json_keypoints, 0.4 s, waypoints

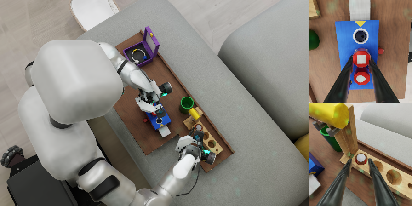R 347 -179 125, 70 52 -49, 59 -80 0, 29. L 259 -26 101, -4 -35 -94, -100 7 1, 26. Camera 101 -280 1145, 16 26 -95, 85 -53 0
{"right": {"points": [263.0, -241.1, 183.7, 332.7, -159.5, 124.8, 361.9, -199.1, 125.0]}, "left": {"points": [263.8, 15.3, 213.3, 236.6, -24.8, 101.1, 282.3, -28.1, 100.6]}}

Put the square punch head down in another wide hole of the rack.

{"right": {"points": [251.9, -245.7, 194.9, 306.3, -145.5, 146.6, 343.7, -191.3, 132.1]}, "left": {"points": [262.3, 15.1, 231.4, 249.4, -25.6, 118.8, 269.3, -26.7, 118.7]}}
